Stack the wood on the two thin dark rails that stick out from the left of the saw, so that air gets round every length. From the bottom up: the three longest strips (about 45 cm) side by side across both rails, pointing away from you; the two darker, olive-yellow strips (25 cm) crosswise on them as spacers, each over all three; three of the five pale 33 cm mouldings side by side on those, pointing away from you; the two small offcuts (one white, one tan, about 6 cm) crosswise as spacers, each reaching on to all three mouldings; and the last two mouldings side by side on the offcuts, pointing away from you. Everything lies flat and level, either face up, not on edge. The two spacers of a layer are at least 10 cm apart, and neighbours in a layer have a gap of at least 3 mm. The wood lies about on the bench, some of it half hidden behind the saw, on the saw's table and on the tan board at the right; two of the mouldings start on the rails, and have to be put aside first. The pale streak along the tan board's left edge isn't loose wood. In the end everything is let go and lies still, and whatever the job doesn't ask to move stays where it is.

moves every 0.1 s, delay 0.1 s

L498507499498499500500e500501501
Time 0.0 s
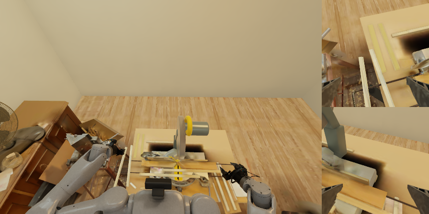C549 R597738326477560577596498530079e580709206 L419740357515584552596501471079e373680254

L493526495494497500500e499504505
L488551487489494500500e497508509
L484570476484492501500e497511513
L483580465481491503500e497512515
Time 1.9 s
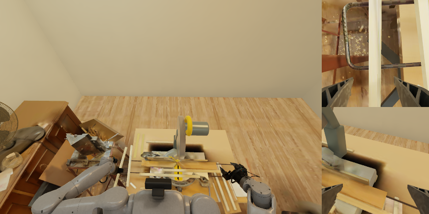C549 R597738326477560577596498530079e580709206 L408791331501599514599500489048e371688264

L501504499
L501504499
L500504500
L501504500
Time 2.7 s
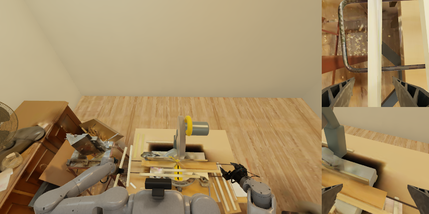C549 R597738326477560577596498530079e580709206 L408794331501599514599500489046e371690266

L501504499
L501504500500501500500
L500504500
L501502500
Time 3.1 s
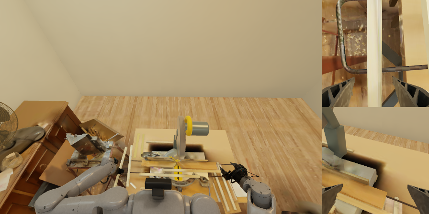C549 R597738326477560577596498530079e580709206 L408795331501599514599500489046e371690266

hold
hold
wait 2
L500500500500500500460
L500500500500500500460
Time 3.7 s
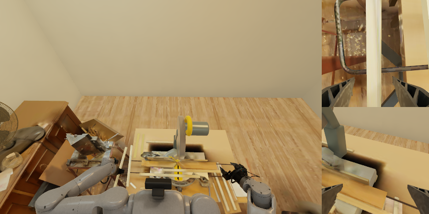C549 R597738326477560577596498530079e580709206 L408796331501599514599500488038e371691266

L500500500500500500469
L500500500500500500484
L500500500500500500484
L500500500500500500484
L501488501501501499490
L501476503501502499490
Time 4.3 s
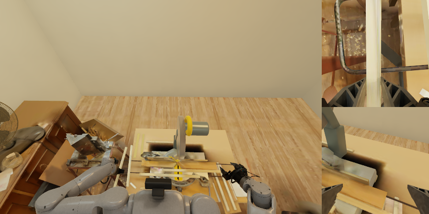C549 R597738326477560577596498530079e580709206 L408795330502599514599500488017e371690266

L503475513505508497490
L505480521508514495490
L504482522508516495490
L504481524508515496490
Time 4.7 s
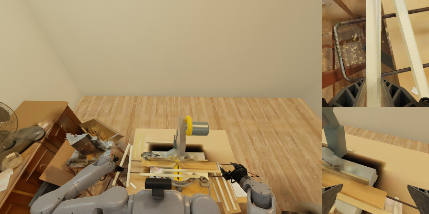C549 R597738326477560577596498530079e580709206 L410787336510598520596496473017e371688263

L505480526507515498490
L505479528508516498490
L508477532508517499490
L507476533507516500490
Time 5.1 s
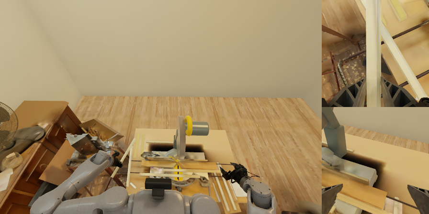C549 R597738326477560577596498530079e580709206 L412779346518595526587497450017e371689264

L510474536506517501490
L509473538506517503490
L512471541505517503490
L512469542504517504490
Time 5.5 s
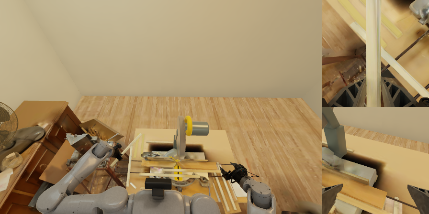C549 R597738326477560577596498530079e580709206 L415769360522593528571504430017e371694273

L513467544503516506490
L514466545501516507490
L516465547500516506490
L516465547499515507490
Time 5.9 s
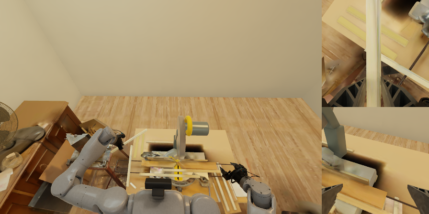C549 R597738326477560577596498530079e580709206 L418758376519595523551510415017e375700290

L510478529500509505490
L506490511
hold
hold
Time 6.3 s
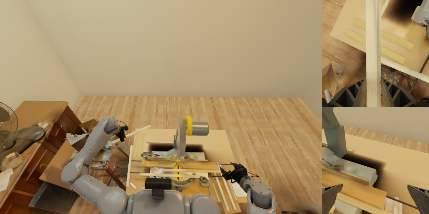C549 R597738326477560577596498530079e580709206 L422751386517596521541512410017e381699303

L501502502e502501503
L507511509499502500490e507503510
L517523517498504500490e516506521
L527535523496506500490e525510530
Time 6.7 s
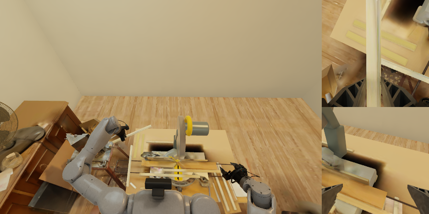C549 R597738326477560577596498530079e580709206 L423753389517596520540512409017e383700306

L537545526496508500490e534513536
L545553527497509501490e542515538
L550558525497509502490e550517537
L555560523498510503490e557518535
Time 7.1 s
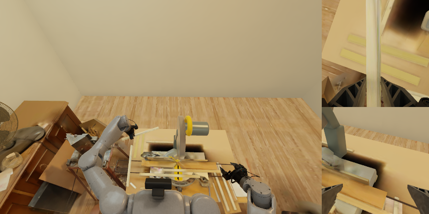C549 R597738326477560577596498530079e580709206 L437772401518597515529509405017e396705320

L558558520500511503490e562518530
L560553516502511503490e564517523
L558546513503510504490e563515516
L555538510504510504490e561513510
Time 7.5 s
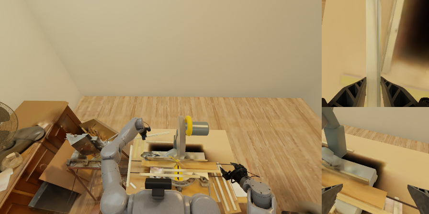C549 R597738326477560577596498530079e580709206 L460794410516598514514512402017e420711332

L550528508505509503490e554511504
L542519505505507502490e543508500
L533512503505506501490e531505498
L519507502503504500490e518503498
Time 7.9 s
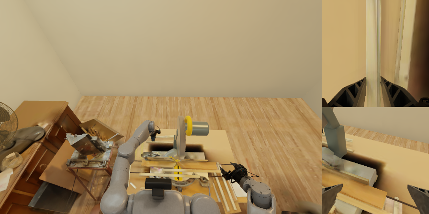C549 R597738326477560577596498530079e580709206 L479804415514597519501519402017e440715335

L507504500e508502499
L500501500
hold
hold
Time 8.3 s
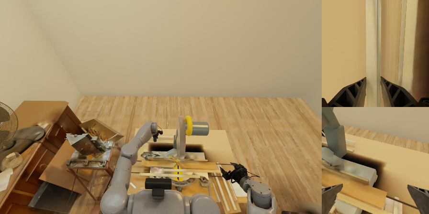C549 R597738326477560577596498530079e580709206 L482805415515597521499521402017e444716335

hold
hold
L500502500
L500503500
L500505499
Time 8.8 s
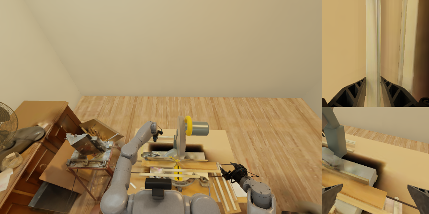C549 R597738326477560577596498530079e580709206 L482805415515597521499521402017e444716335

L501505498
L501504498
L501503498
L501504498
